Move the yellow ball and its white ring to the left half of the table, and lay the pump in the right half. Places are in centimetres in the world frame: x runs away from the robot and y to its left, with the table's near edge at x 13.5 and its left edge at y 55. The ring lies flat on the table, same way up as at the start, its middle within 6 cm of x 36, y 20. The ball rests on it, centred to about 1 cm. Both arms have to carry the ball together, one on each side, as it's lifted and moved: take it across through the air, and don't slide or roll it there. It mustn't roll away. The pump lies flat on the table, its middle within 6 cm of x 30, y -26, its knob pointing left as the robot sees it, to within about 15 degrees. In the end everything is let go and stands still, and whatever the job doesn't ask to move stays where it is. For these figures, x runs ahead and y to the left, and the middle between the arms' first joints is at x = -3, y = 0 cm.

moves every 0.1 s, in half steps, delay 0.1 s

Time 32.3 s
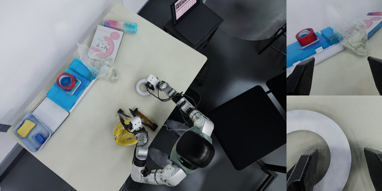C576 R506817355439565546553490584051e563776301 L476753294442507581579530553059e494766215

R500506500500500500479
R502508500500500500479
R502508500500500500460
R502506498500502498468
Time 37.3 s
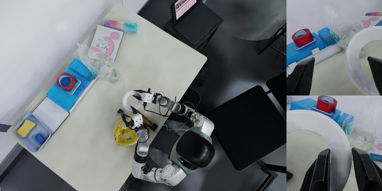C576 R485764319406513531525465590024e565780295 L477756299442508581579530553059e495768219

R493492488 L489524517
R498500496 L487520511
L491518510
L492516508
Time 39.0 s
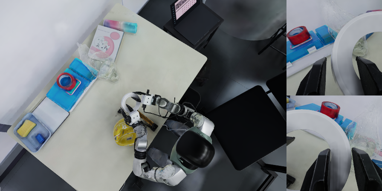C576 R484763317405512530525464590023e564780295 L474762303443506582579530553032e496769221

L500504498498500500478
L502504500498500500486
L502504500500500500486
R500496500 L502504500500500500486
hold
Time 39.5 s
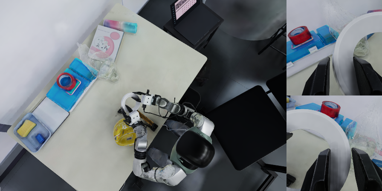C576 R484763317405512530524464590023e564780295 L473762303442506581579530554024e496769220

hold
R500496502
R500496502
R500496502
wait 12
R502498500500500500514
R502498498500500500514
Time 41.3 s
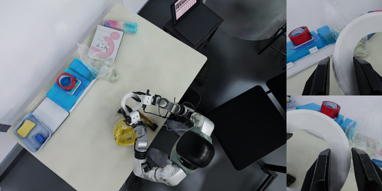C576 R484763317405512530524464590024e564780295 L473762303442506581578530554024e496770220

R514490493500500500524
R525506479496498492514 L494480500506498500490
R537510478499496488510 L492478498506498500490
R543514476503492486500 L492482496
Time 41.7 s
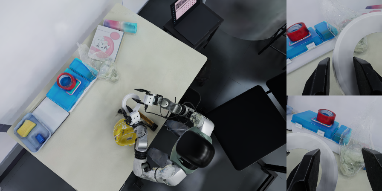C576 R487757317406507532528462588048e566780296 L474764303442508581579531553024e496770219

R543530482511486481506 L480486473500498498490
R539544484517482477505 L467488452498498496490
R529552490519480475508 L458488433496498494490
R523548489519480479506 L460486432496498492490
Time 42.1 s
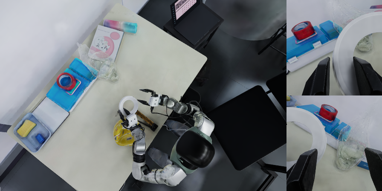C576 R494759315404511527518450585055e574779299 L468763296441511580579530554024e495768214

R521548491517482479500 L458484431497498490490
R514544495509490482500 L472486456498500494490
R511546491509490482500 L471488454498500494490
R511556485511488481500 L467490446498500492490
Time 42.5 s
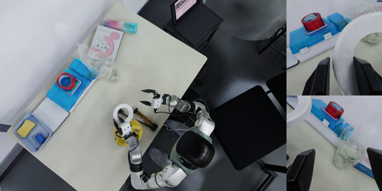C576 R496761314403512521509440579058e580777301 L463761287442516580580527553024e495764205

R515564483515486477500 L454488429496496492490
R511552487509490480500 L471484454
R507554480511490481500 L467488452500498494490
R504564472513490479500 L461494444498498492490
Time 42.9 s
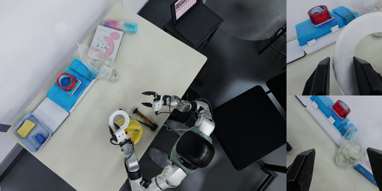C576 R497766312403516516501431573058e584776301 L457761277442520579581525553024e495760197

R504574466517488477500 L448496425494494492490
R505560478509494480500 L465490452498496494490
R507560478509492480500 L465496450498496494490
R507564474513492479500 L461502442496496492490
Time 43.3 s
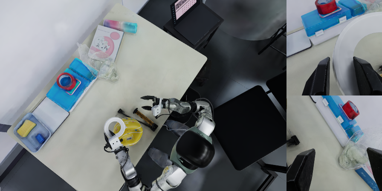C576 R496771307403520512492424565058e585775302 L451762268442526577581523553024e497757191

R506574466517490475500 L450508423494492492490
R507562476511494479500 L463498448498494494490
R507560478511494481500 L463498448498494494490
R507562478515492479500 L459500440496496492490
